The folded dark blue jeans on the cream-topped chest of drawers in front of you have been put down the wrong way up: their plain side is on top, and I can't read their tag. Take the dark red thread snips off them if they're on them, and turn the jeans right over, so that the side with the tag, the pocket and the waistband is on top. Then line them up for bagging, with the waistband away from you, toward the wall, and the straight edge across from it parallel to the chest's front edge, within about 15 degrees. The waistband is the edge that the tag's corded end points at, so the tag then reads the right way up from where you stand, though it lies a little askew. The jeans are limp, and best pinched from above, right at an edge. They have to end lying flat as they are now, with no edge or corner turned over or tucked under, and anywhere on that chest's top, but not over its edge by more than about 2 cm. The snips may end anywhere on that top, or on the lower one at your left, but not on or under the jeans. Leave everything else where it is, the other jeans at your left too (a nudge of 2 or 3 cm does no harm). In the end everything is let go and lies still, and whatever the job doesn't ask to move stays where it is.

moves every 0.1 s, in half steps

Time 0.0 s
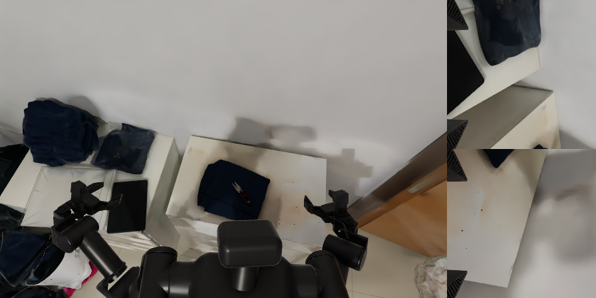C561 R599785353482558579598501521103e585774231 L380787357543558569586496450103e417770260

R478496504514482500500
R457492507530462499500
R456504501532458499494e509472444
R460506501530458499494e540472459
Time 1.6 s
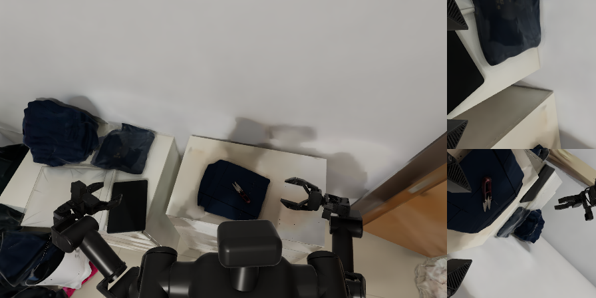C561 R559779353406514531513431571083e604771259 L380787357543558569586496450103e417770260

R456496501535460478495
R456494501535460478500
R455498499535460478494e525466593
R455500499535460476495e527458591
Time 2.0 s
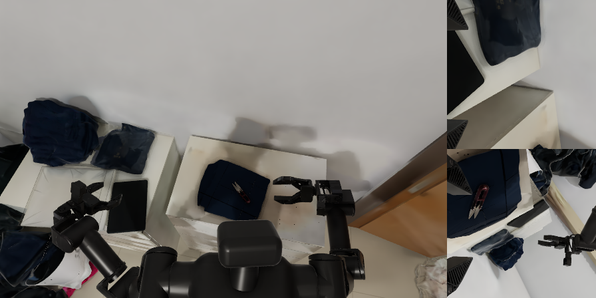C561 R549779352403525508483416551077e606768277 L380787357543558569586496450103e417770260

R463506496532460471494
R461504496531460469500
R461502498534462470494
R461504498534462470500e503454570
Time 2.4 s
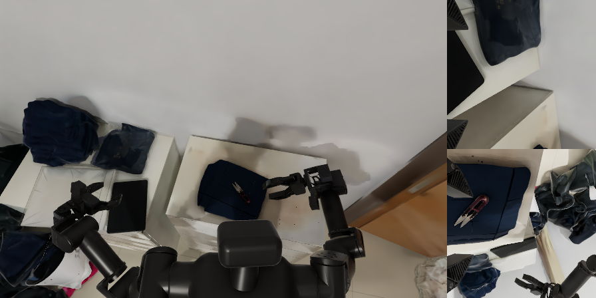C561 R543781351410543492456414526072e606762290 L380787357543558569586496450103e417770260

R462506500531464469494e505450568
R470508501531464465500
R466504502530464463494
R466504502530466461500
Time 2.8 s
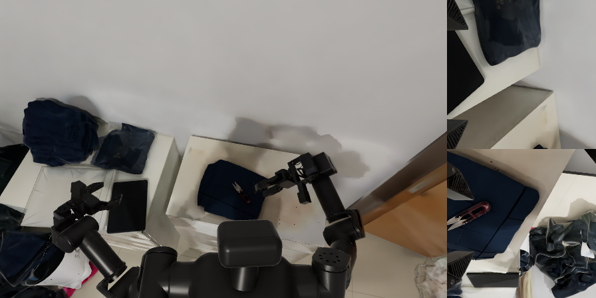C561 R535784350430569482431428491066e605752304 L380787357543558569586496450103e417770260

R466504502530466463494e489452555
R468506501528466463500e489446555
R475504506527468457494
R473504506527470455500
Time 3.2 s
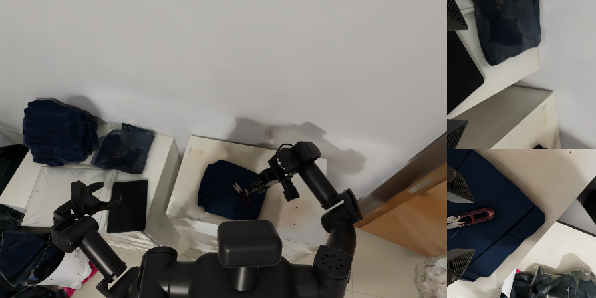C561 R529786351457589484419455463060e601743314 L380787357543558569586496450103e417770260

R471502507527472455494
R473500508525474453500e458432555
R475500510524474451494e453418558
R478500514526474449495
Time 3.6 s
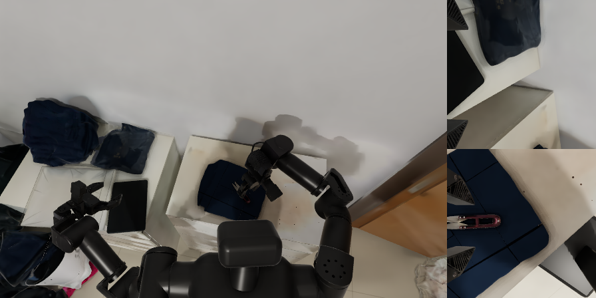C561 R525787352486599494418485445055e593733323 L380787357543558569586496450103e417770260

R485498507516484471500
R494496503505494491500
R505500503
hold
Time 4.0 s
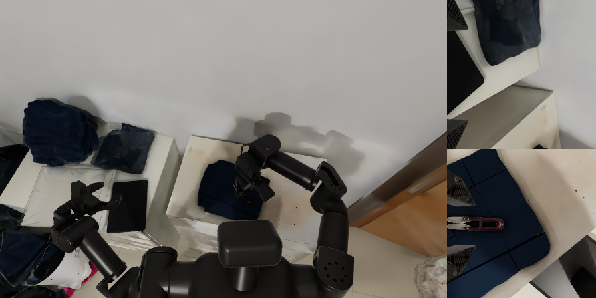C561 R523787353499600500421499439051e587728327 L380787357543558569586496450103e417770260

hold
hold
R500530502
R499554504
R496554499
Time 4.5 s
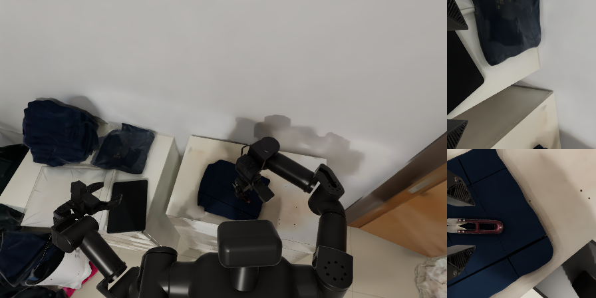C561 R523793354500600501421500439051e586730326 L380787357543558569586496450103e417770260

R493542497498502500500e498498500
R496536499e503486504
R505528505
R503524504
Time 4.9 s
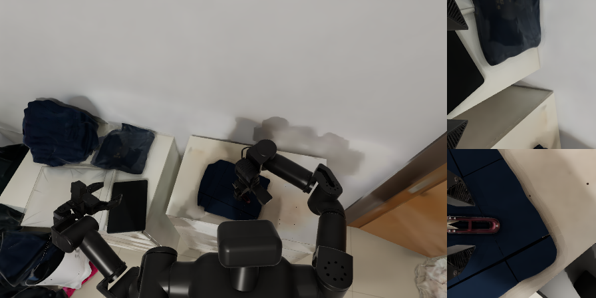C561 R523799354500600501420500440051e586730326 L380787357543558569586496450103e417770260

R498516498
R498512498e505480505
R498512498e507474507
R507510505
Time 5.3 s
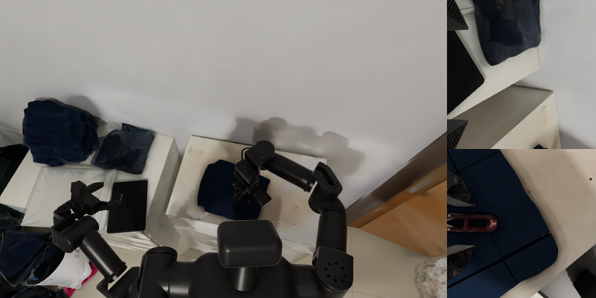C561 R522803354500600500420500440051e586729327 L380787357543558569586496450103e417770260

R502510502
R500512500
R500512498
R498510498e502496502
